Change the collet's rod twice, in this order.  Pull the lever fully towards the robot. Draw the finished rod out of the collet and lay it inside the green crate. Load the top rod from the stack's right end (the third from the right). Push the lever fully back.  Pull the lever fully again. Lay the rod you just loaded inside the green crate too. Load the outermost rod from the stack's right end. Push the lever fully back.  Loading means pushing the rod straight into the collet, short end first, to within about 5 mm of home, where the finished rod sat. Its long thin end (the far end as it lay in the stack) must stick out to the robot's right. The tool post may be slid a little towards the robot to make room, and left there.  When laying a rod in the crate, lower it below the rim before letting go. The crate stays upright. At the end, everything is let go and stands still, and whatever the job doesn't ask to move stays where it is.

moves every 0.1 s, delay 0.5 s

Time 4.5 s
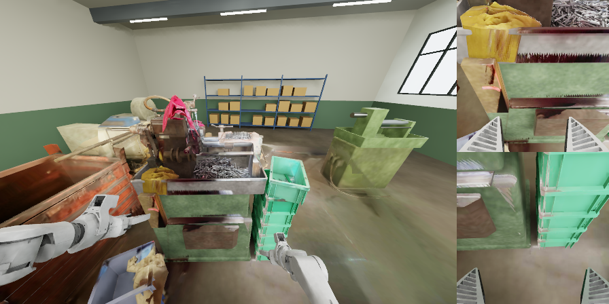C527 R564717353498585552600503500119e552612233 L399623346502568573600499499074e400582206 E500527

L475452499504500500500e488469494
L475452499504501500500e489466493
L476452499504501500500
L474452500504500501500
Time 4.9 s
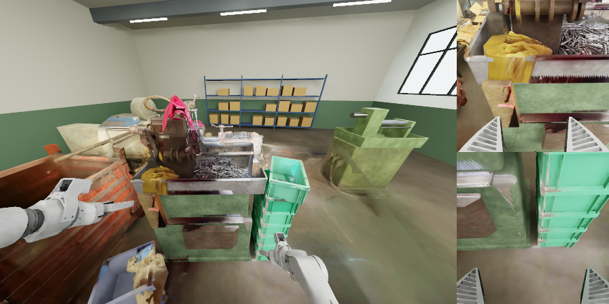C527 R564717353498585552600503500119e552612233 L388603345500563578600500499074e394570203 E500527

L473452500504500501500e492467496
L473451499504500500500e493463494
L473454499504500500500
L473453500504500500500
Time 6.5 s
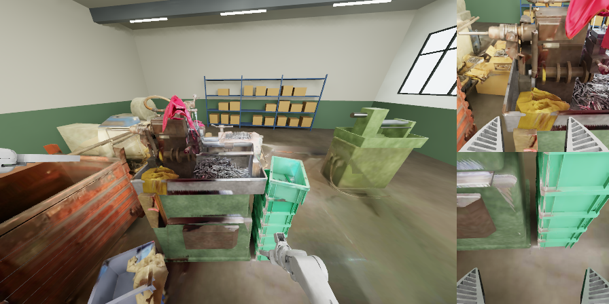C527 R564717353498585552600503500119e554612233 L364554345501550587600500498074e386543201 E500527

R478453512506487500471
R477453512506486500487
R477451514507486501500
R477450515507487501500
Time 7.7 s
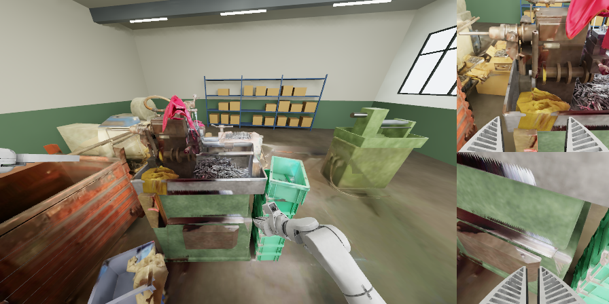C527 R536661369463568563586500551012e576612236 L363554345501550587600500498074e386543201 E500527

R498500500
R497500499
R497500499
hold
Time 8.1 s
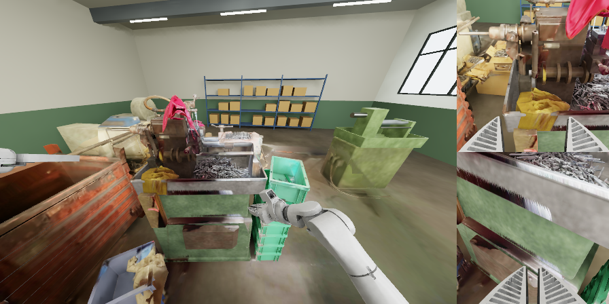C527 R530648373456565562580497560012e582611243 L364554345501550587600500498074e386543201 E500527

hold
hold
R496499501501499501500e500500500
R486494505502497502500e500500506
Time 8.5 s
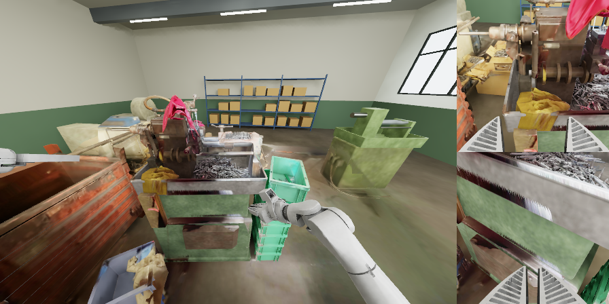C527 R530648373456565562580497561012e582611244 L364554345501550587600500498074e386543201 E500527

R472486510503493503500e500499515
R460476515505490504500e501498525
R450467519506487505500e502496533
R443460520507485505500e503493540
R439454520509483505500e504490545
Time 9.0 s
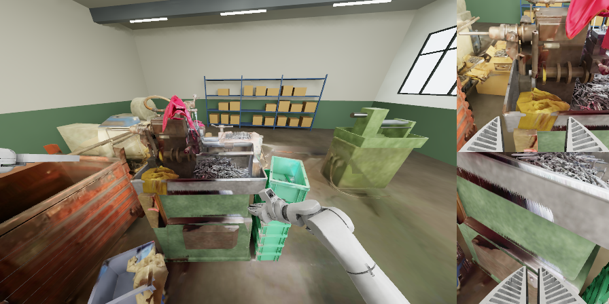C527 R527647373453564561578498562012e582611246 L363554345501550587600500498074e386543201 E500527

R438450517510481505500e505486547
R440447514510481505500e505481551
R444445511510481504500e506476553
R450445509509480503500e507470555
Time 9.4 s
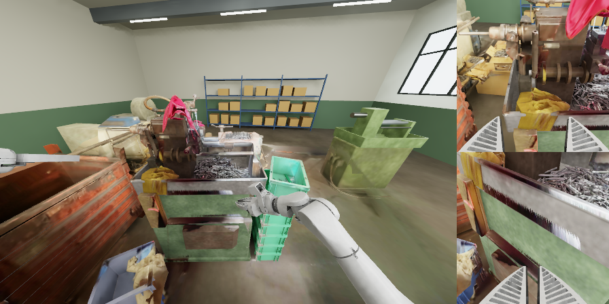C527 R506638377439557555566499575012e583609256 L363554345501550587600500498074e386543201 E500527

R459445509509481502500e508465555
R469445512510483501500e509460552
R478446512510484500500e510456548
R487445516509486500500e510452544
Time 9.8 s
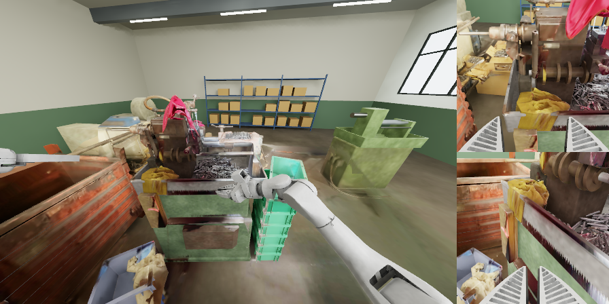C527 R480620379421547540543494590012e585602275 L363554345501550587600500498074e386543201 E500527

R496444520509489500500e511449539
R503442523510491500500e511447534
R510440525510493499500e511446528
R515439528510495500500e511447523
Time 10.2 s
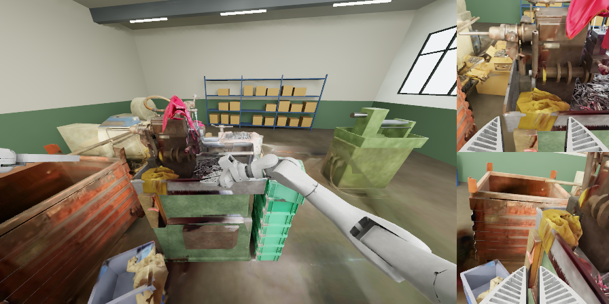C527 R464603379412543521517486598012e588588294 L363554345501550587600500498074e386543201 E500527

R518438528510497500500e511449518
R521438528509498500500e510451513
R522438525509498501500e509455510
R522442523509499501500e508460506
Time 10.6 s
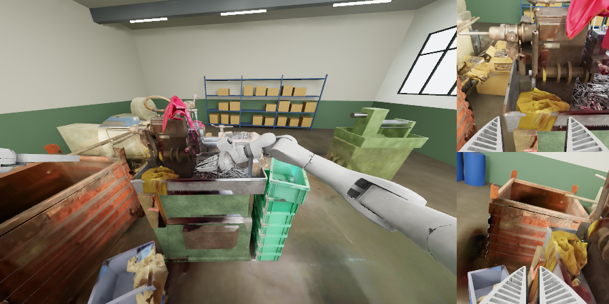C527 R464584384410542512502477597012e592569307 L363554345501550587600500498074e386543201 E500527

R520448519508500501500e508466503
R516456515507501501500e506473501
R513466511506501501500e505481500
R508479506504500501500e503488500
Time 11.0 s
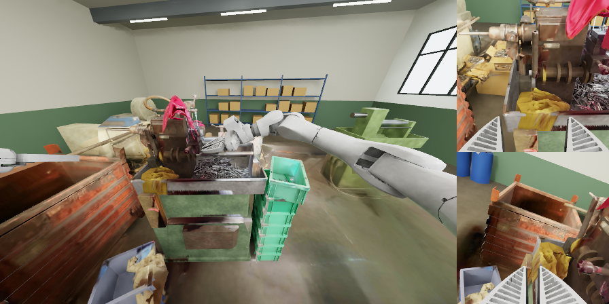C527 R471563393410541512498468595012e596551313 L363554345501550587600500498074e386543201 E500527

R503490503e501495500
R500495501
R499497500
R499497499
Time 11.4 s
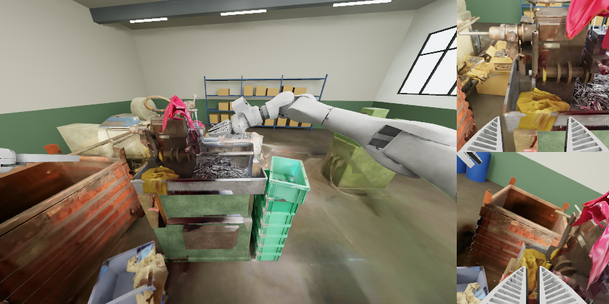C527 R478547399409539516499460592012e598541314 L363554345501550587600500498074e386543201 E500527

R499498499
R499498500
hold
hold
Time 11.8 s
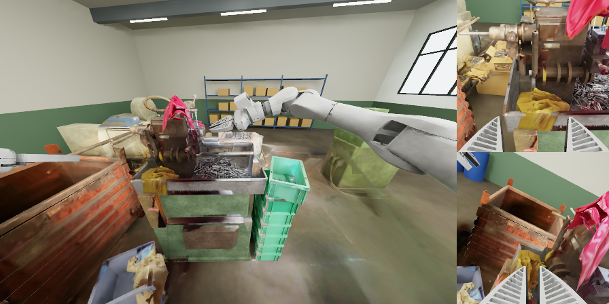C527 R479545400409539516499459591012e599539314 L363554345501550587600500498074e386543201 E500527

hold
B505500500
B510500500
B515499500
B519499500
B521499500
B522499501
B522498501
B522498501
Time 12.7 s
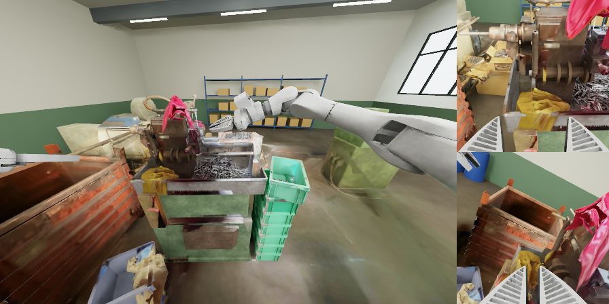C527 R479545401409538516499459591012e599539315 L363554345501550587600500498074e386543202 E500527

B521498501
B521498501
B521498500
B521498500
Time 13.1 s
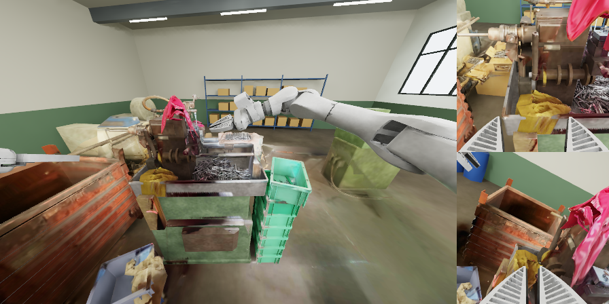C526 R479541400409538517500458591012e598535313 L363551346502550587600500498074e384539202 E500527

B522497501
B522497501
B522497501
B522497501
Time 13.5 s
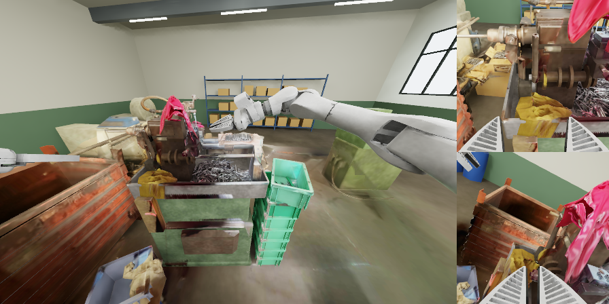C526 R474542400409538517499458591012e593535314 L358551346502550587600500498074e380540202 E500527

B522498500
B522498500
B521498501
B521498501
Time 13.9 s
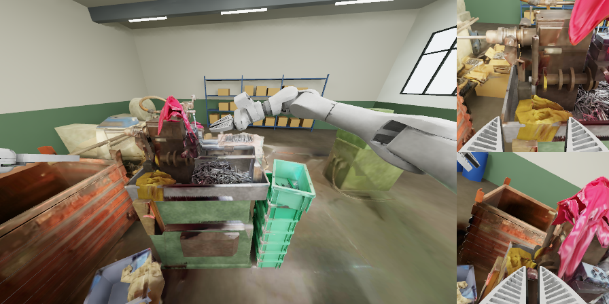C527 R475546398409538517499458591012e594539311 L359555343502550587600500498074e380544199 E500527

B521497501
B521497501
B522497501
B522497501
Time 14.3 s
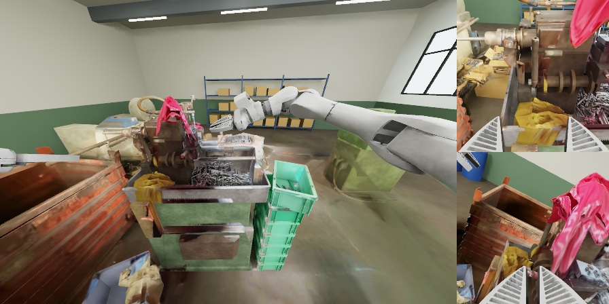C526 R481540404409538517500458591012e600534317 L365550350502550587600500497074e386538206 E500527

B522498501
B522498501
B522498501
B522498500
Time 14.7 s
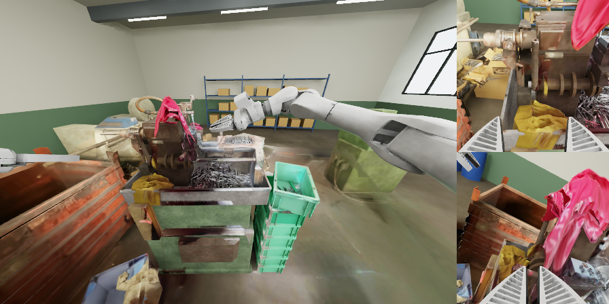C527 R480544402409538517499458591012e599537316 L364553347501550587600500498074e386542204 E500527

B522497500
B521497501
B521497501
B521497501
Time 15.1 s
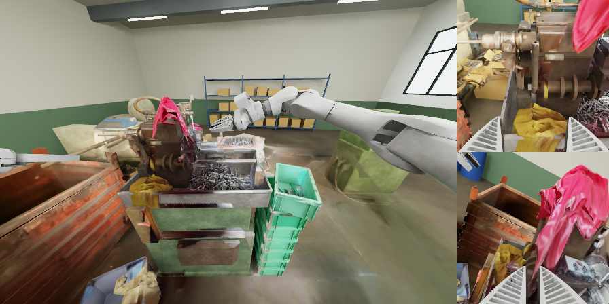C527 R477546400409538517500458591012e596540312 L361555346502550587600500497074e382544202 E500527

B521498501
B522498501
B522498501
B522497500
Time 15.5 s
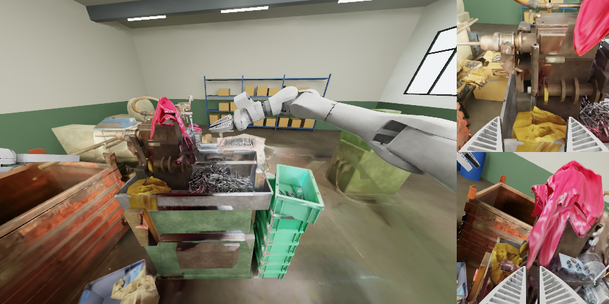C527 R483543401409538517499458591012e602537315 L367552346502550587600500498074e389541202 E500527

B522497501
B522497501
B521497501
B521498501
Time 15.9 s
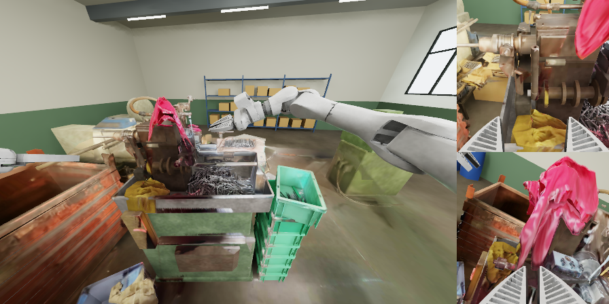C527 R480544401409538517499458591012e600537314 L365553346501550587600500498074e387542202 E500527

B521498501
B521498501
B522498501
B522497500
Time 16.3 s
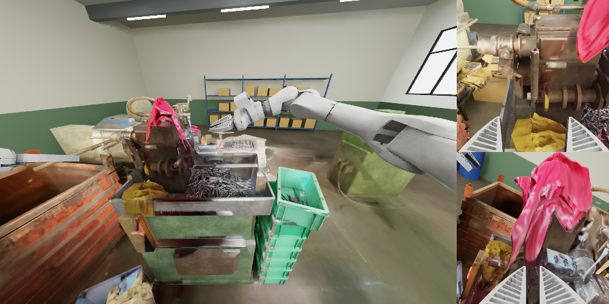C526 R479542401409538518500458591012e597536313 L363551347502550587600500497074e383540203 E500527

B522497500
B522497501
B522497501
B522498501
